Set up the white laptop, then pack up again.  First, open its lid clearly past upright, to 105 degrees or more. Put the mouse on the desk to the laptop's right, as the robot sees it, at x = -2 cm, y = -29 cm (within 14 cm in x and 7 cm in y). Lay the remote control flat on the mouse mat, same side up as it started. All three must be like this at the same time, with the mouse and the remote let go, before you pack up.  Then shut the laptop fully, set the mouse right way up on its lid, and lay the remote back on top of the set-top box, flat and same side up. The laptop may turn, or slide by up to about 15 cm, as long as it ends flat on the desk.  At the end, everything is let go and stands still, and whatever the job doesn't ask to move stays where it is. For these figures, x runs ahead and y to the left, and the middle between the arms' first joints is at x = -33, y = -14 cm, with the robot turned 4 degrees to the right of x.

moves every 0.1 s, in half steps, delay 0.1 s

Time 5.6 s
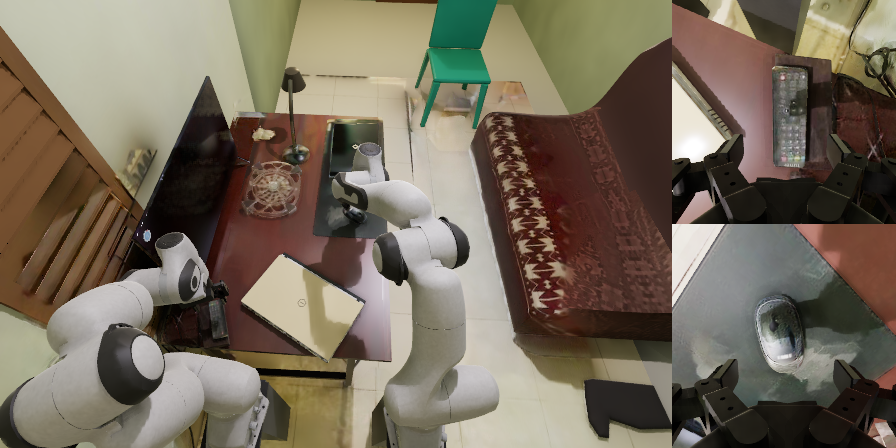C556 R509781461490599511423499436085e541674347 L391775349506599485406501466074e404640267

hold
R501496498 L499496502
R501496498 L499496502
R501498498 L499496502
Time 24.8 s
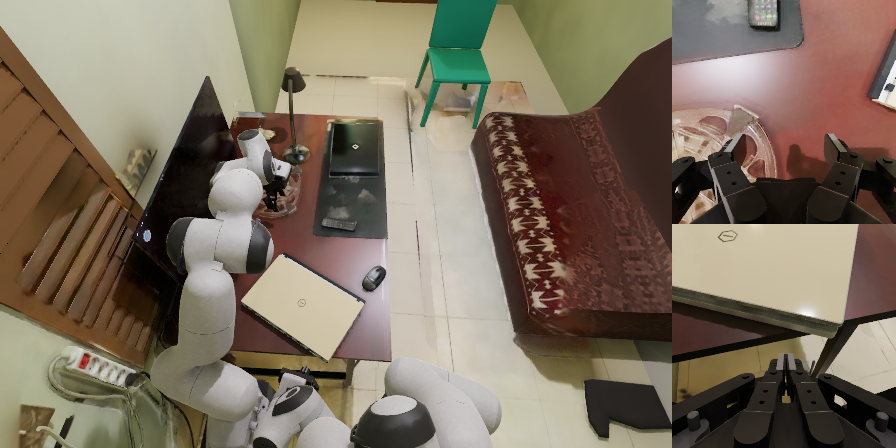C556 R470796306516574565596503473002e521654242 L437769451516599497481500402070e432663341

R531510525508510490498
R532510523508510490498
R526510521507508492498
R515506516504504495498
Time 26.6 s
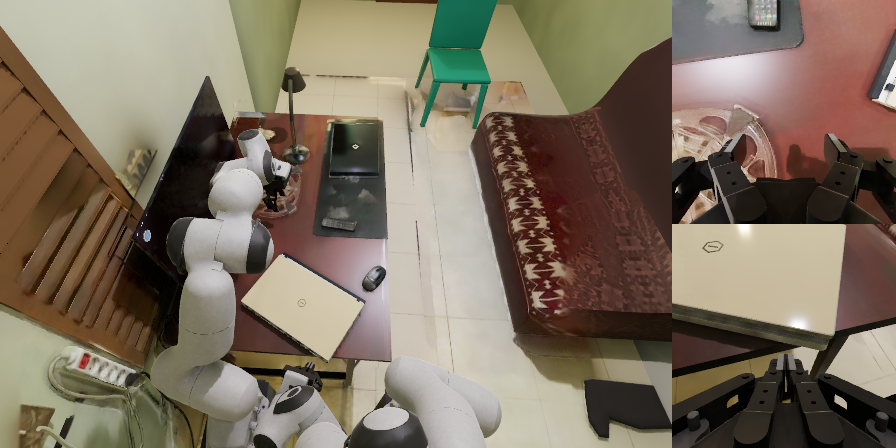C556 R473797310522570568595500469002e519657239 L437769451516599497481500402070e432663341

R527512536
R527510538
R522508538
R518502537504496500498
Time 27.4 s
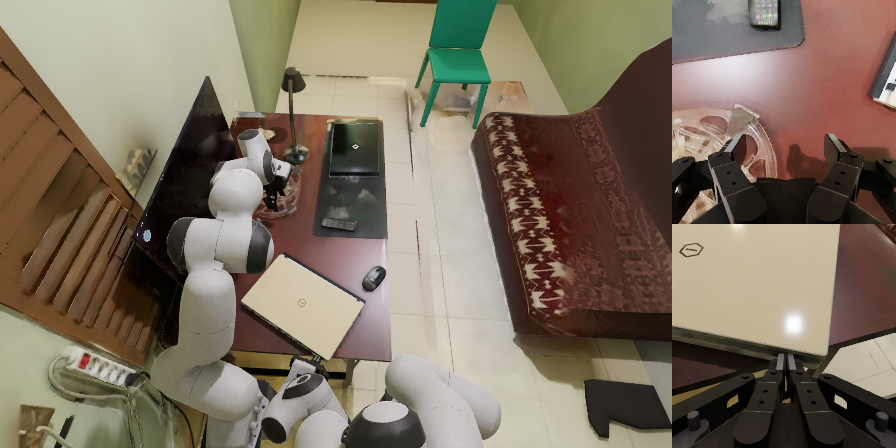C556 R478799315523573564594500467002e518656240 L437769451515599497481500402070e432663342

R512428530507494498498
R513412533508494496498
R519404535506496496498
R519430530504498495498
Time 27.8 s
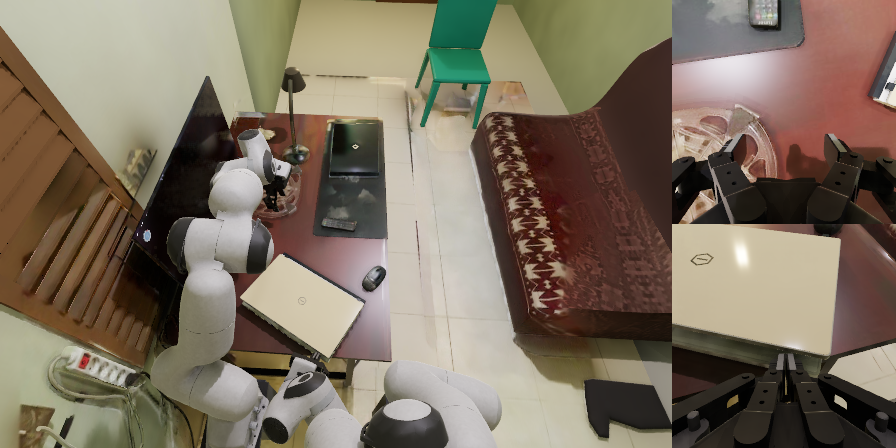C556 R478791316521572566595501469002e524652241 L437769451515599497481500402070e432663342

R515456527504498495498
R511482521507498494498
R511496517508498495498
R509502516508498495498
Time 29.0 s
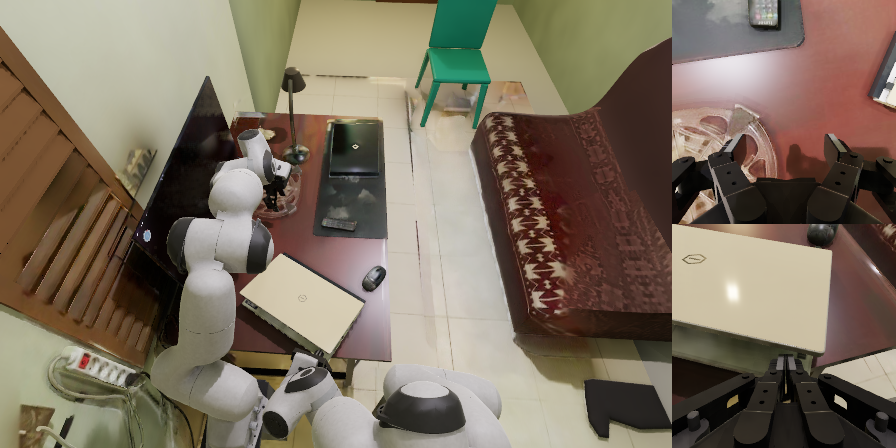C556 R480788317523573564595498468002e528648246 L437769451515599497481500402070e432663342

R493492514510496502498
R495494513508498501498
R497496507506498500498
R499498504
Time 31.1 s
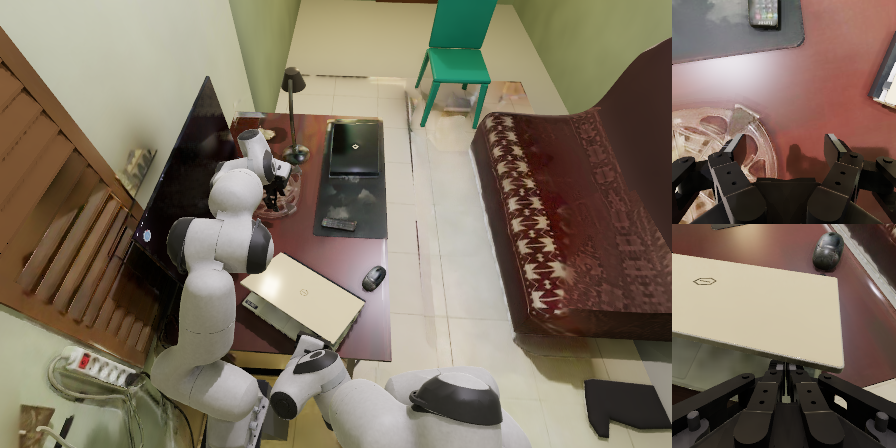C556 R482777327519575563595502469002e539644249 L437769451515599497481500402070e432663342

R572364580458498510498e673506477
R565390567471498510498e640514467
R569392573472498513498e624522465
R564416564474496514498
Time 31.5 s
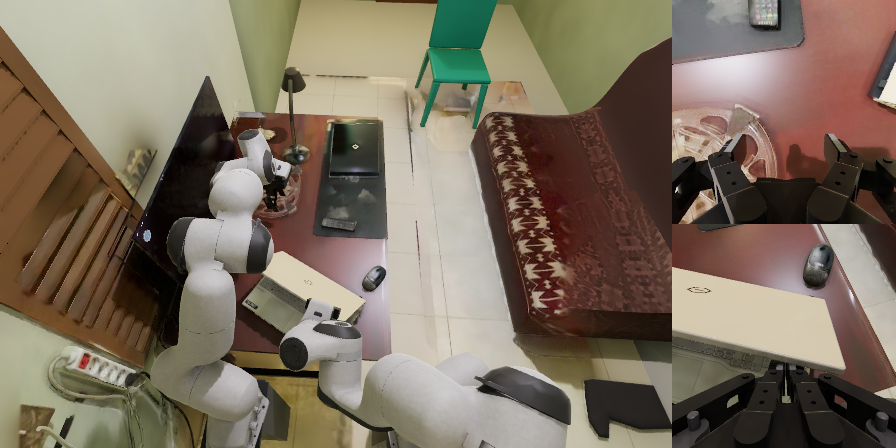C556 R489761338518585549595498468002e556642251 L437769451515599497481500402070e432663342

R558434556474496512498
R553448552475496510498
R536466530480498508498
R534472534478498507498
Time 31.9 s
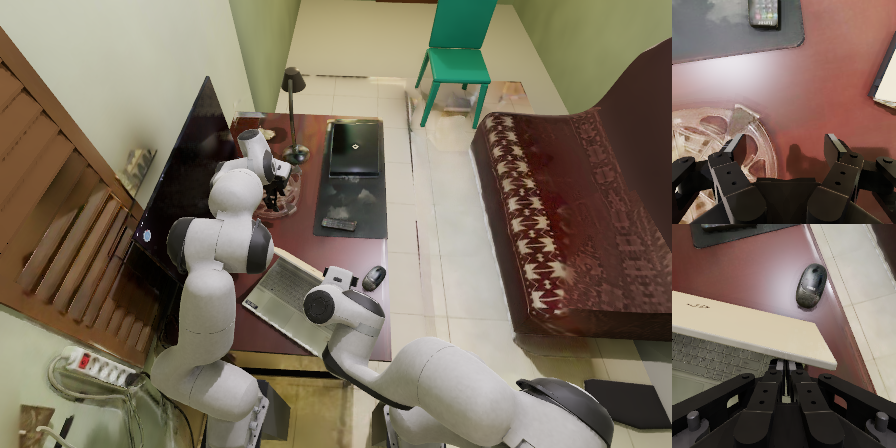C556 R497751349514590542595500468002e565643249 L437769451515599497481500402070e432663342

R535474543476498508498
R543472557473498509498
R535480549478498509498
R535488556476498508498
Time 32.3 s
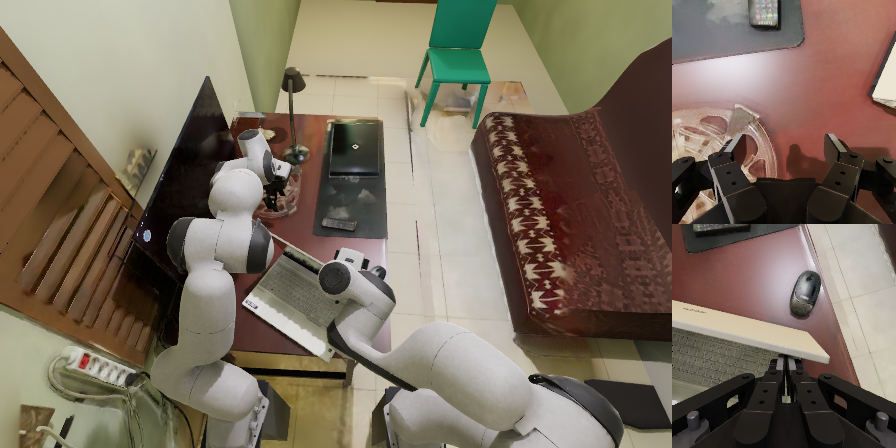C556 R504746357512593534595500468002e567643252 L437769451515599497481500402070e432663342

R531498559473498509498
R534502568471496510498
R525506558473498509498
R526514563473498509498
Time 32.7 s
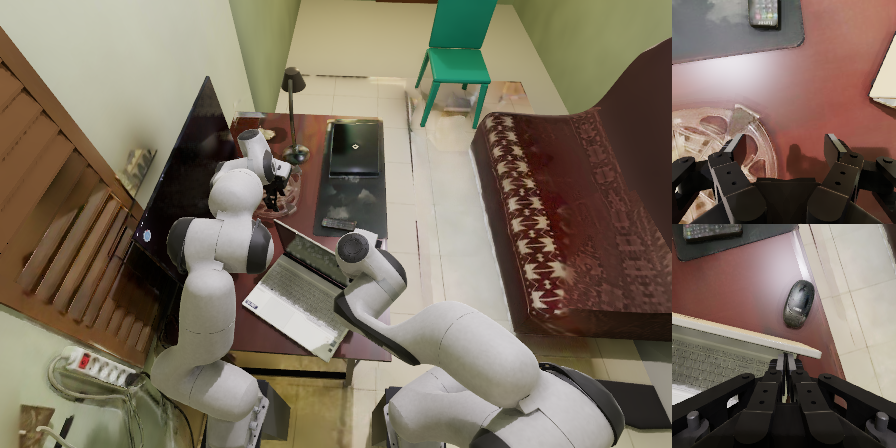C556 R511743366509596527595500468002e567641257 L437769451515599497481500402070e432663342

R525520565473498509498
R528524573471496510498
R520522556476496508498
R520530561476496508498
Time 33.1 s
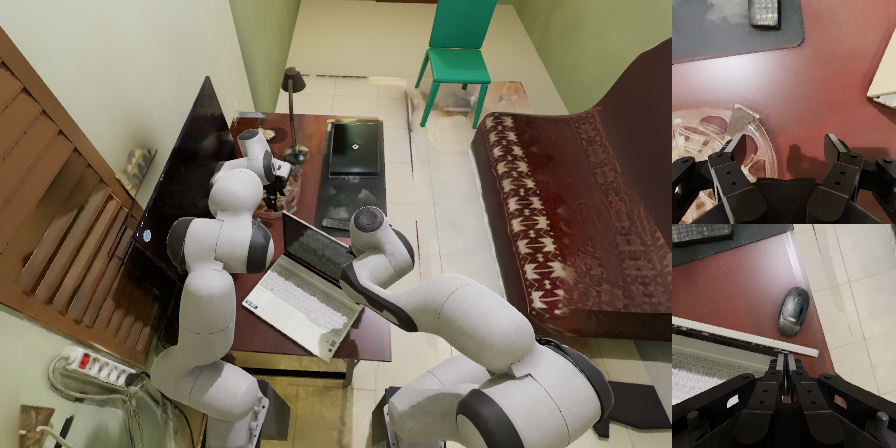C556 R518743376507598517595499468002e564638266 L437769451515599497481500402070e432663342

R520536565475496510498
R512534554479496511498
R518538560477496511498
R519542563477496511498
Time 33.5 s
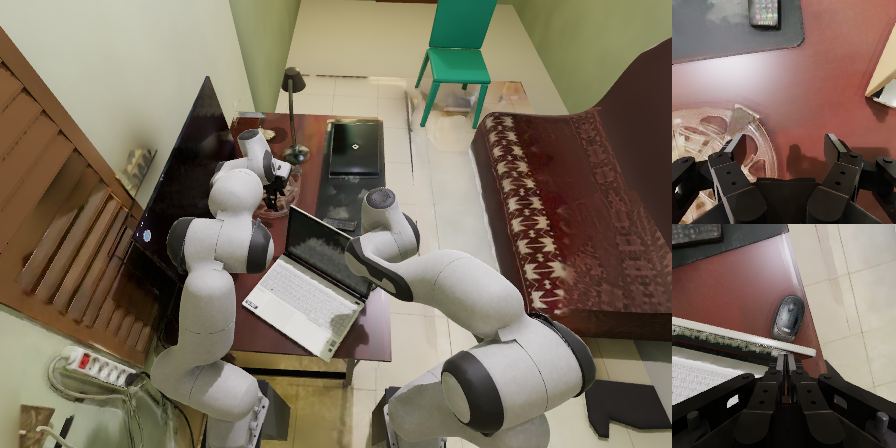C556 R523746384504599509595499468002e560637276 L437769451515599497481500402070e432663342

R510536548481496510498
R498528533486498508498
R487522517491498507498
R478488502493496508498
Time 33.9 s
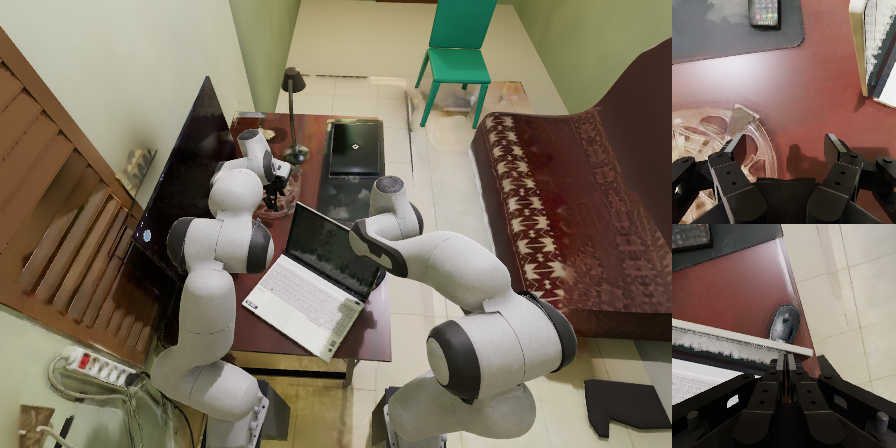C556 R528749391503600503595498468002e557637285 L437769451515599497481500402070e432663342

R474458495493496508498
R471434491495496509498
R469420486495496509498
R468440482497494509498
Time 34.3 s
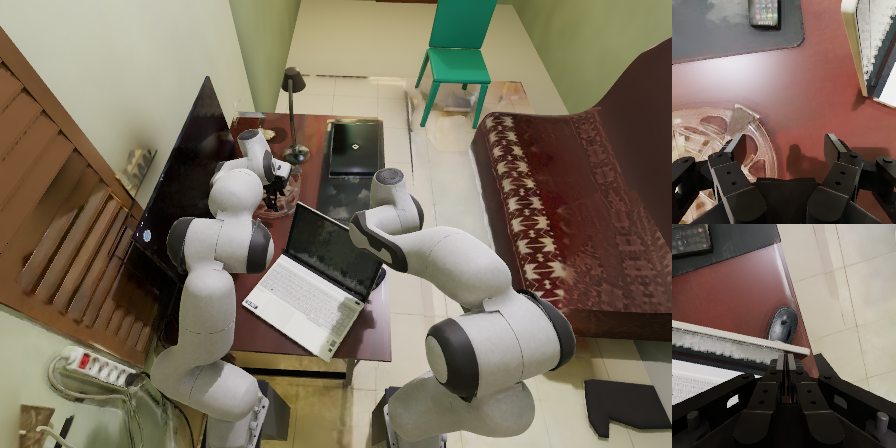C556 R528744393504600502594497467002e557637285 L437769451515599497481500402070e432663342

R470468478497494509498
R472494479495494509498
R474508479493496508498
R473512481493494508498
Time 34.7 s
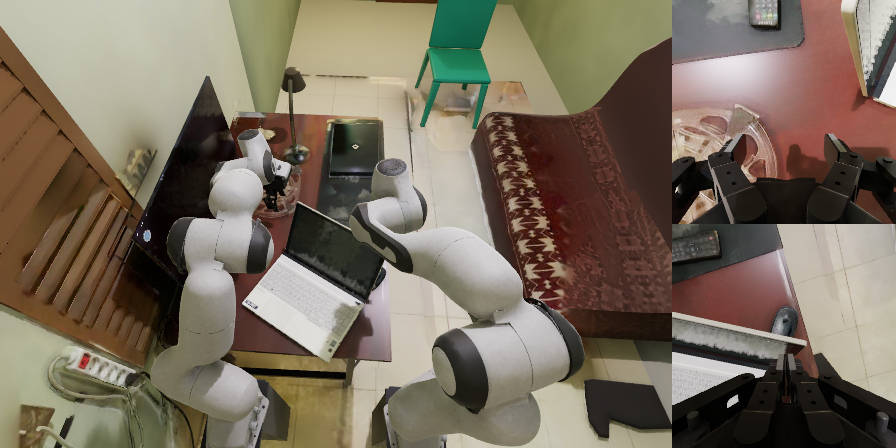C556 R528736393504600503594498467002e558637281 L437769451515599497481500402070e432663342

R472512483495494509498
R473512486495496509498
R479510488496496505498
R488508493
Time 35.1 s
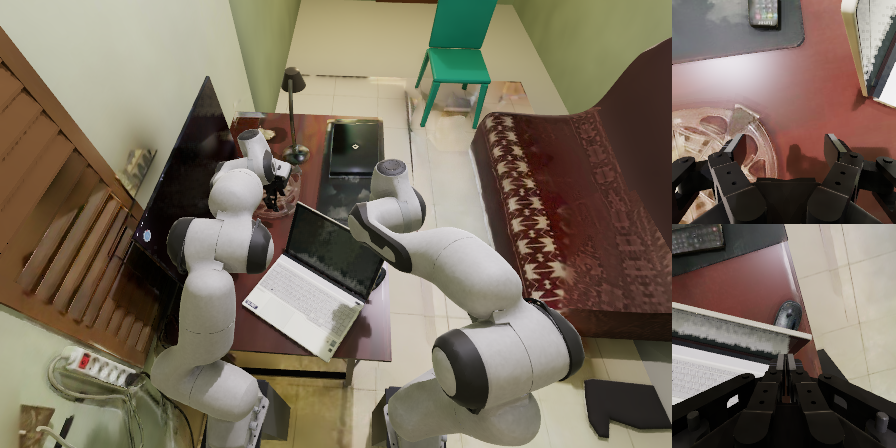C556 R526737391501600501595499469002e558637281 L437769451515599497481500402070e432663342

R494506498
hold
hold
hold
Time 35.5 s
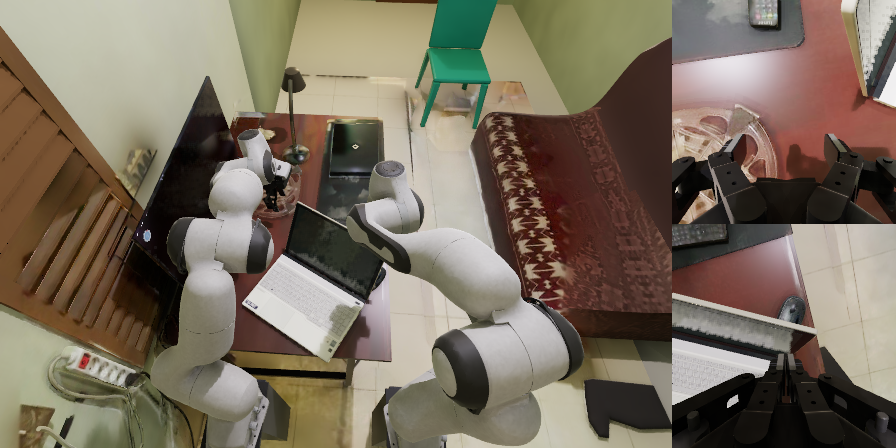C556 R524738390500600500595499470002e558637282 L437769451515599497481500402070e432663342

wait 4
R501498503
R501498503
hold
R490500528494506504498
R476502553489510507498
R464506578482512508498
R459510593478514507498
R454514600474514505498
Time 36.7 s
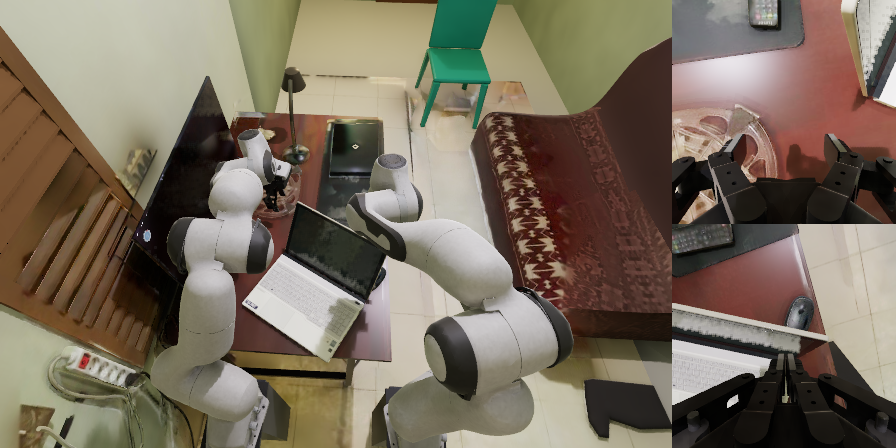C556 R522738396495600496594503465002e555637288 L437769451515599497481500402070e432663342

R464512578480510503498
R462510578480508503498
R462506578479510505498
R458500585476512508498
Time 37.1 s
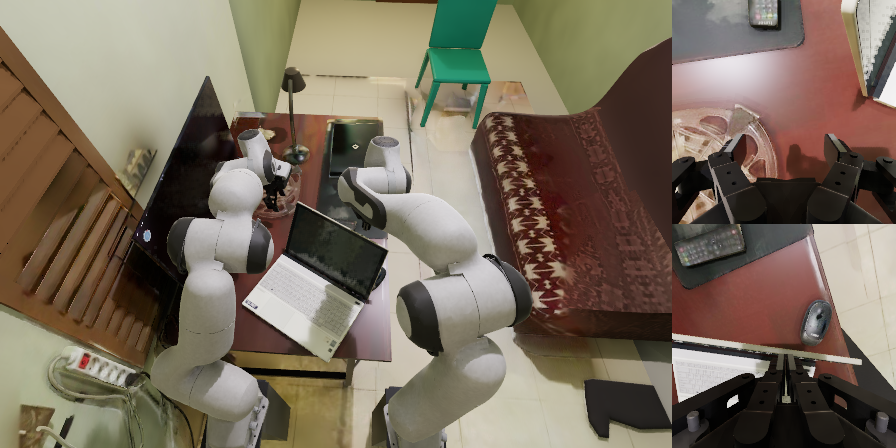C556 R516740407491599486591502459002e546641304 L437769451515599497481500402070e432663342

R469498572481510506498
R469502578481510506498
R465504581479510505498
R459502587476512508498
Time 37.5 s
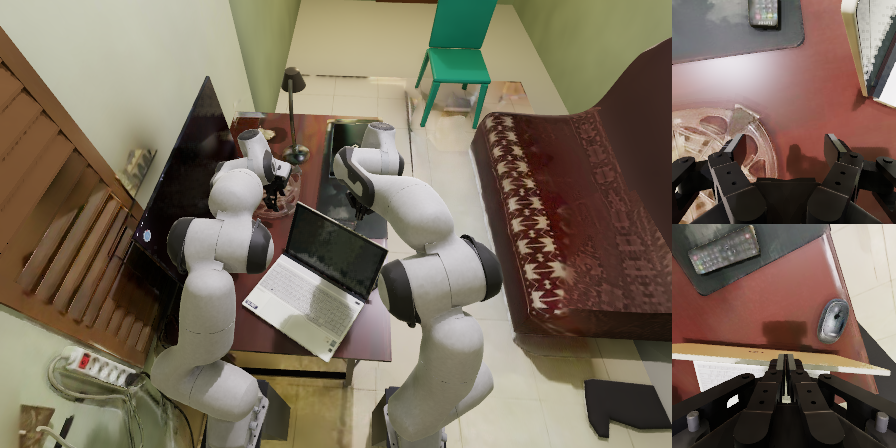C556 R510741418486597478588502453002e540648318 L437769451515599497481500402070e432663342

R469500572481510506498
R468526552484510503498
R465546530487510501498
R464564499489508500498
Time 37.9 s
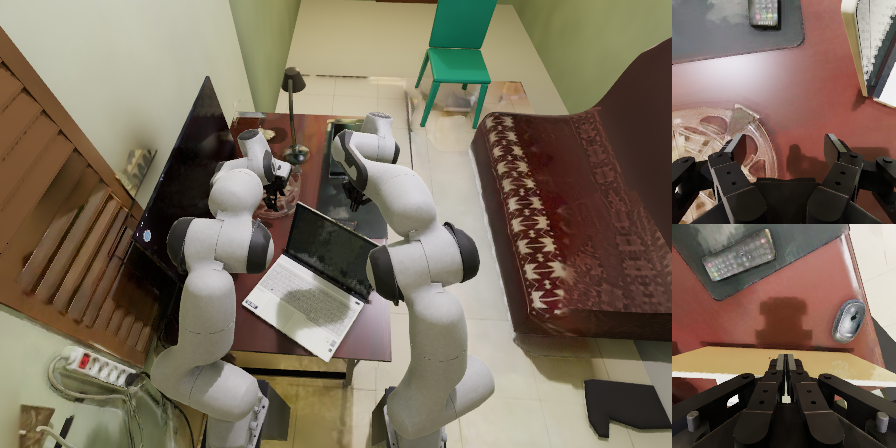C556 R506744427481594471587502450002e536657330 L437769451515599497481500402070e432663342

R466572481492506499498
R475550482496506499498
R476536472498508499498
R475524463500508500498
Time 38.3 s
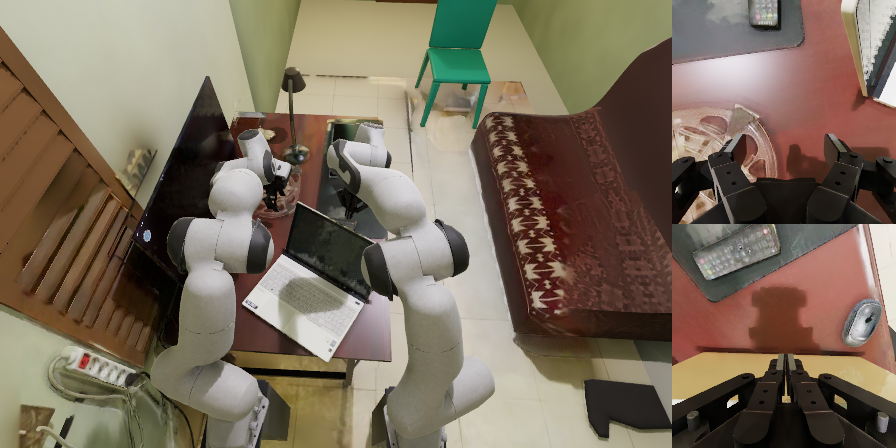C556 R502755426481593467587500450002e534661334 L437769451515599497481500402070e432663342

R471504453500508500498
R467486441498506499498
R465468434497506501498
R463458433499506502498
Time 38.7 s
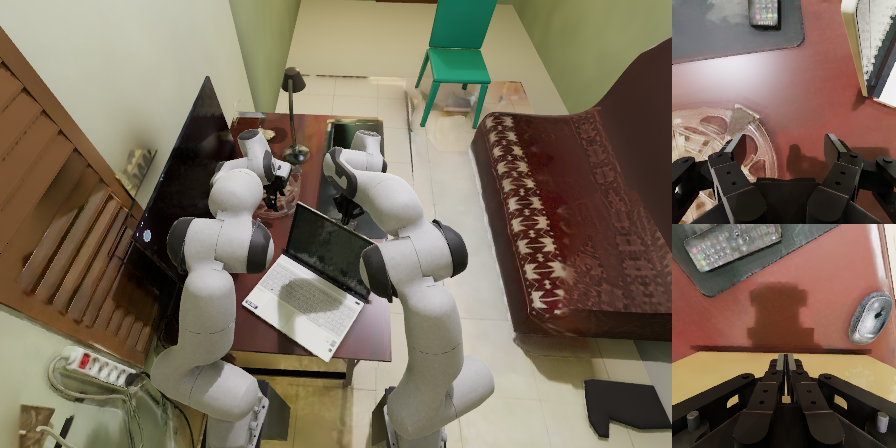C556 R498759422481592466586500450002e533660332 L437769451515599497481500402070e432663342

R463454428497506501498
R463454422497506503498
R456454411494506504498
R447450397490506505498
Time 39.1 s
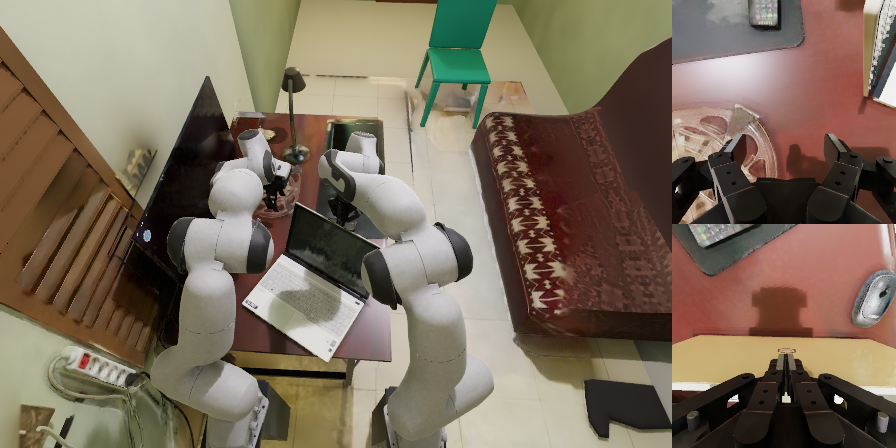C556 R494754416480592466586500449002e534655327 L437769451515599497481500402070e432663342

R440448386487506506498
R435454376487504506498
R431462370485504507498
R430468367485504507498
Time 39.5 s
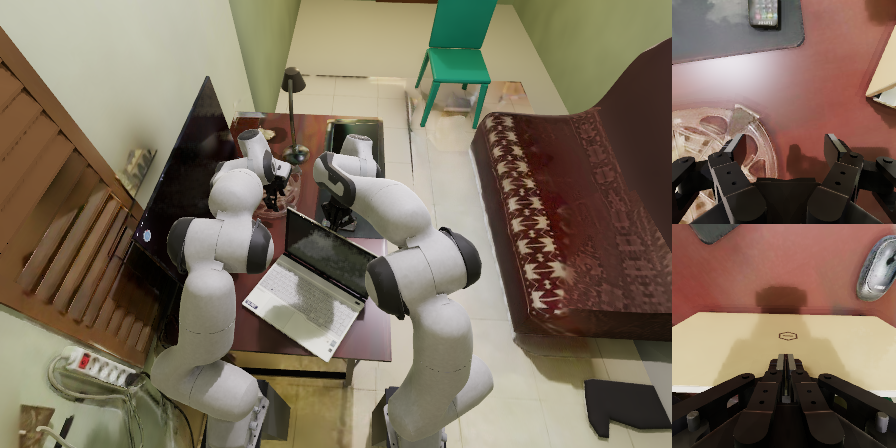C556 R488749406477590463586501449002e535651321 L437769451515599497481500402070e432663342

R443478389485504505498
R446488392486504503498
R446496392488504504498
R442500387486504503498
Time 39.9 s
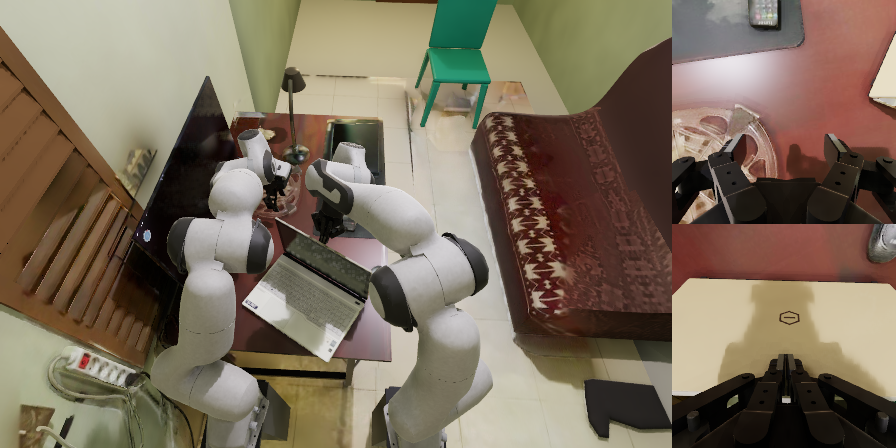C556 R480747394474587459586501449002e536647316 L437769451515599497481500402070e432663342

R453502403490504503498
R453510403491504501498
R453516403490504503498
R449522398490506503498
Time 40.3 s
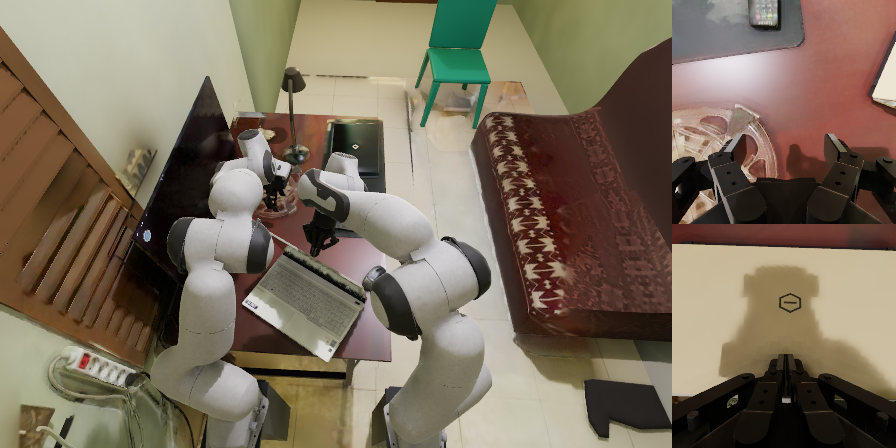C556 R474748383472584454586501449002e536646312 L437769451515599497481500402070e432663342

R460520413493506502498
R459528414493506502498
R461534415493504502498
R457540409491504501498
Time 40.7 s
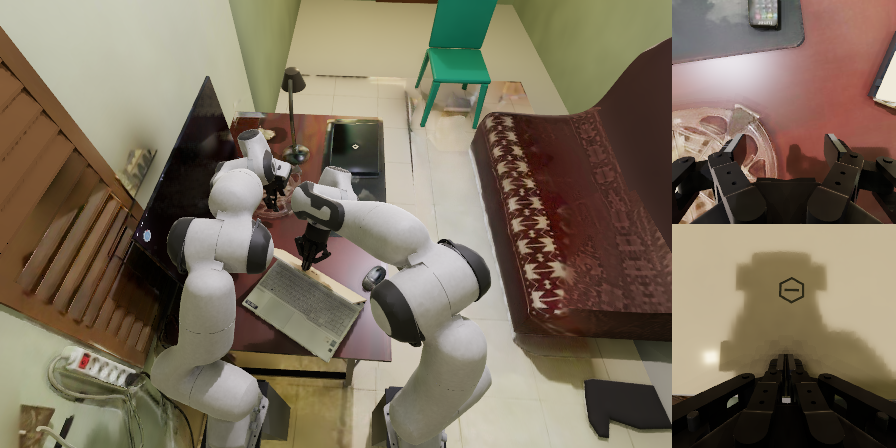C556 R468751374470582451586501449002e536645310 L437769451515599497481500402070e432663342

R467534424494504500498
R468542426494502500498
R468548426493502502498
R465558423490502503498
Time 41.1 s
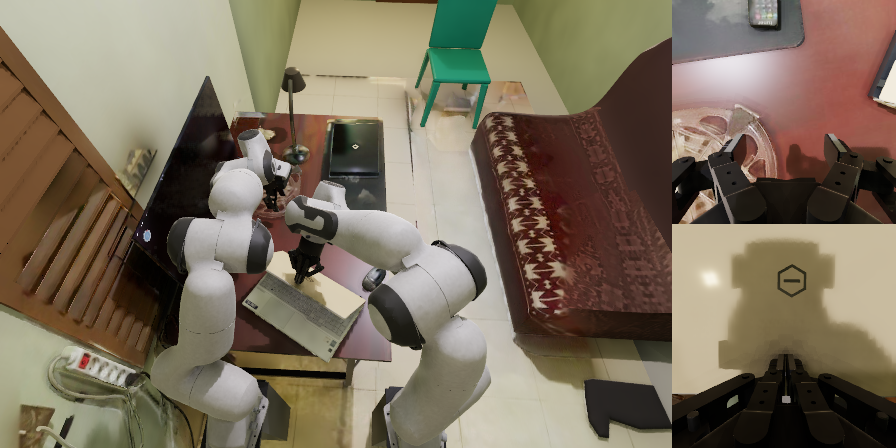C556 R462758364468579448585501448002e534645309 L437769451515599497481500402070e432663342

R471550434492500504498
R474560439492500504498
R475568442492498504498
R476570444492498504498
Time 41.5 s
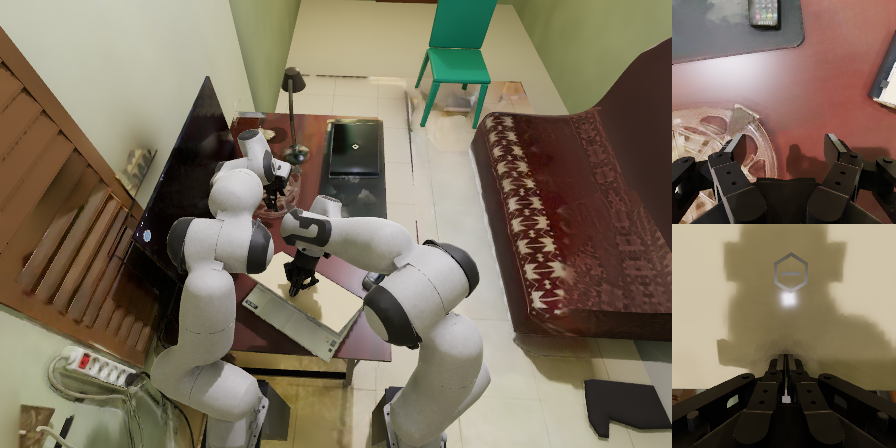C556 R457766357465576445585501447002e531646310 L437769451515599497481500402070e432663342

R476580444490498503498
R475588446490498503498
R481574454492498504498
R484574458493498502498
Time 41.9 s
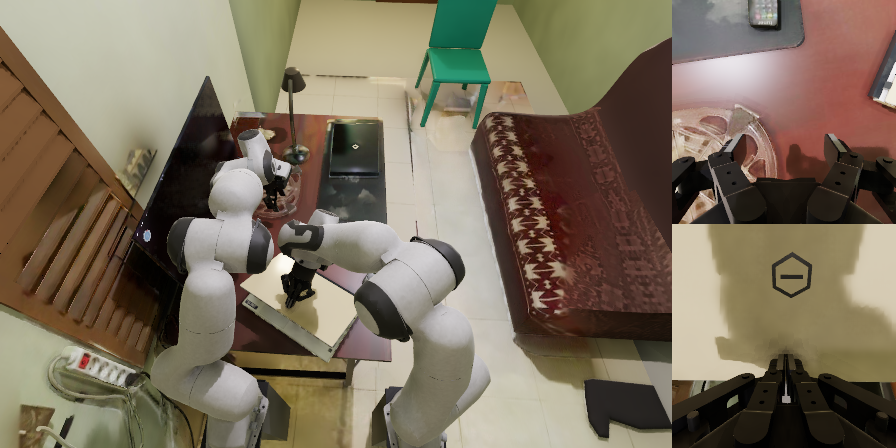C556 R454776351463573442585501447002e527649314 L437769451515599497481500402070e432663342

R485572460
R487562467
R489554472
R491542478
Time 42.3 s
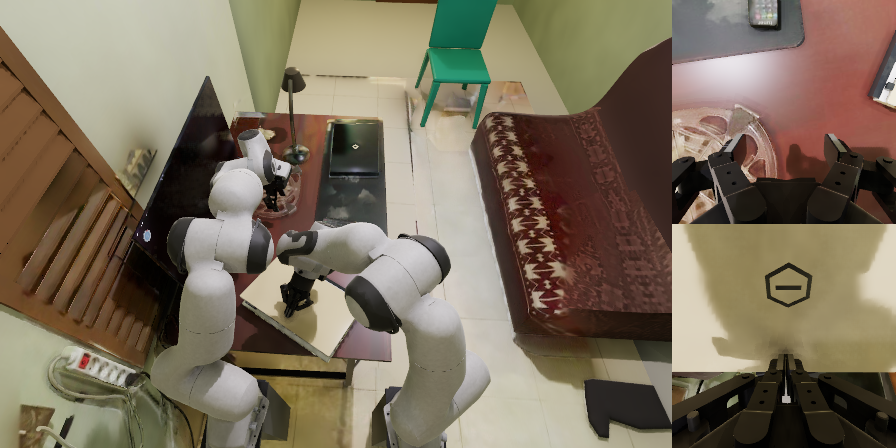C556 R452787347462571440585500447002e523654319 L437769451515599497481500402070e432663342

R493534485
R493530489
R493530491
R492522493
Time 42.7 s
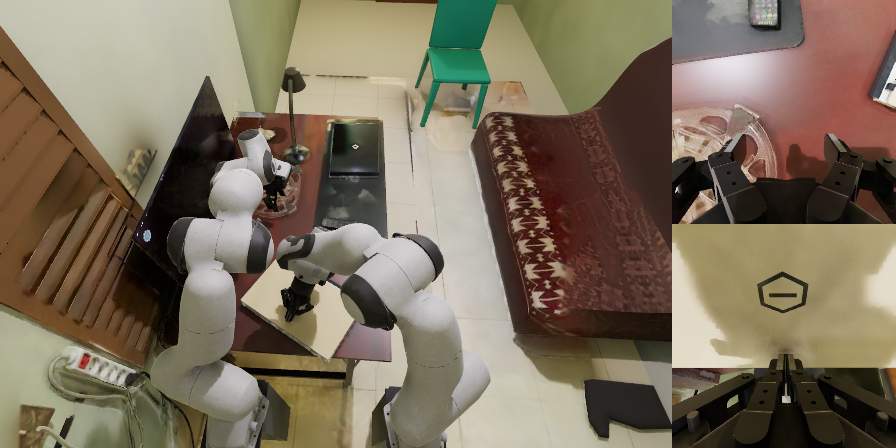C556 R452792346463571440585500447002e521656321 L437769451515599497481500402070e432663342

R492514493
R489510494
R489510494
R489510494
R489510494
R500486500
R511460506
R535454521503500499514
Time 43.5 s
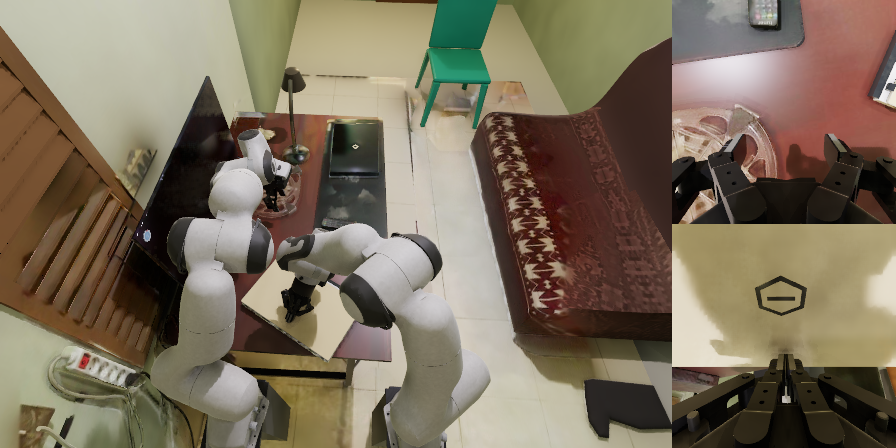C556 R453793346463571440585500447002e521656322 L437769451515599497481500402070e432663342

R560446533503500497511
R583446540503498497511
R575458522502496494500
R581462517502494494511
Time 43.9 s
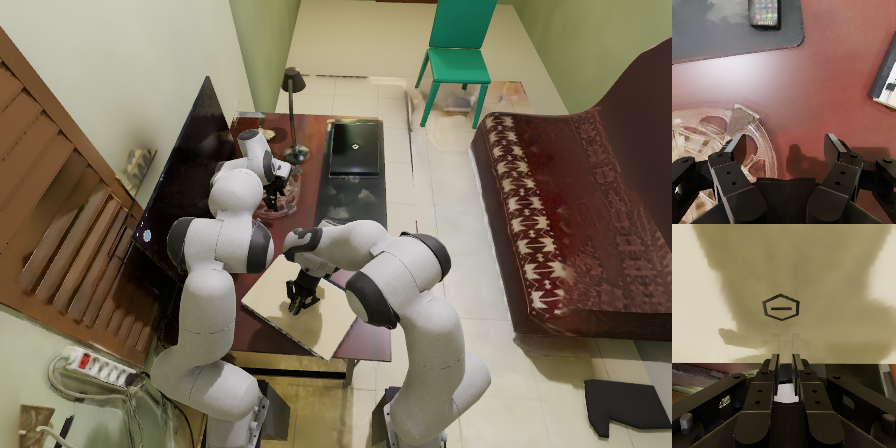C556 R458788353460572442583501445013e525654321 L437769451515599497481500402070e432663342

R584466514503492493511
R592464517503492493510
R576468509502494494500
R579468512502494494510 L515502499
